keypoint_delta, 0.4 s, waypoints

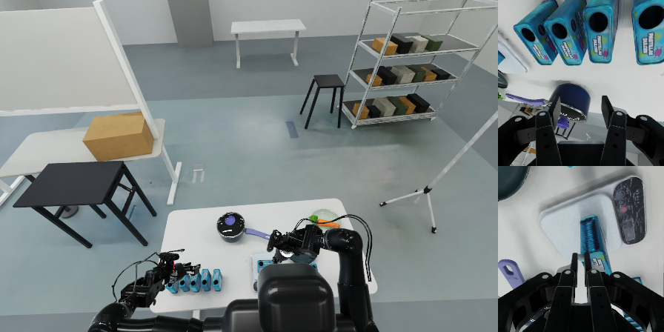R 96 1145 419, -27 96 9, -32 -1 -95, 10. L -308 1119 383, 37 79 49, -93 27 26, 56. Camera 1296, -2 73 69, 100 3 0

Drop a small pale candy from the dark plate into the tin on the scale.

R442501497483499477499499495 L500500500496501501504499499
